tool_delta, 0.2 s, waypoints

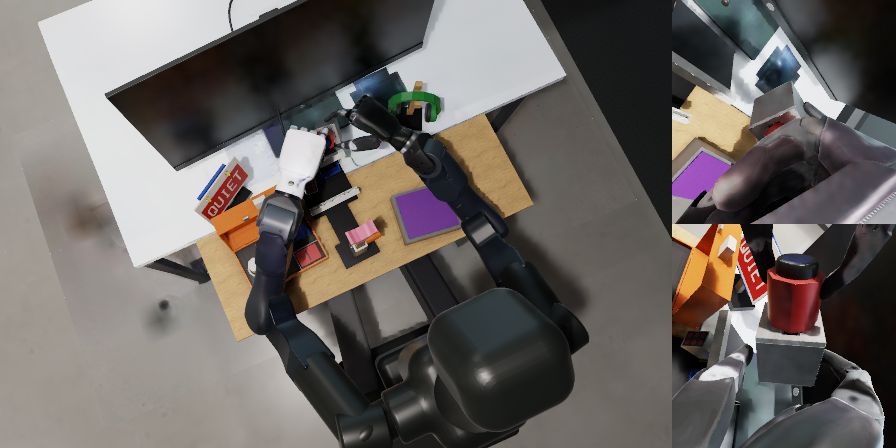R -8 1178 443, -88 48 -3, -37 -62 69, 52, tips 17 84 173, 17 150 187, 0 92 117, -19 97 120, -36 104 117. L -26 1132 406, 36 73 58, 19 -66 72, 33, tips -4 93 164, -3 145 176, 10 97 113, 24 100 112, 41 104 109. Camera 1456, 0 98 20, 100 0 0

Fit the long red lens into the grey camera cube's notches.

R503500500501501499508t500501500i500499500m500500500 L498499502499500501467i500500500l500500500
